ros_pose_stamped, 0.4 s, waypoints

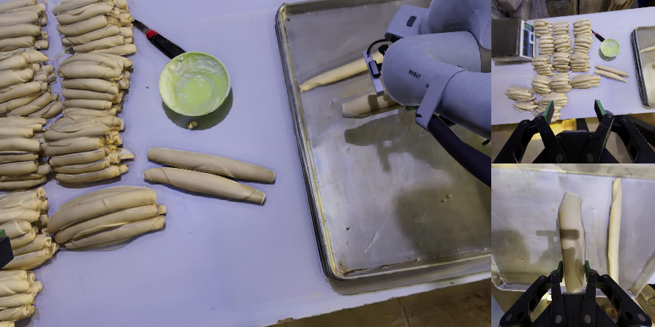R 564 -358 129, -1 0 -100, 100 8 -1, 49. L 354 351 404, 50 -1 -87, -3 -100 -1, 88. Camera 199 29 1014, 30 -5 -95, -18 -98 0
right_pose: {position: {x: 0.5642, y: -0.3584, z: 0.1289}, orientation: {x: -0.677, y: -0.736, z: 0.004, w: 0.001}}
right_gripper: {position: 0.0490}
left_pose: {position: {x: 0.3536, y: 0.3513, z: 0.4036}, orientation: {x: -0.966, y: 0.017, z: -0.257, w: 0.000}}
left_gripper: {position: 0.0876}

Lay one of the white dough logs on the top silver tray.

right_pose: {position: {x: 0.5728, y: -0.3765, z: 0.0765}, orientation: {x: -0.675, y: -0.738, z: 0.002, w: -0.001}}
right_gripper: {position: 0.0487}
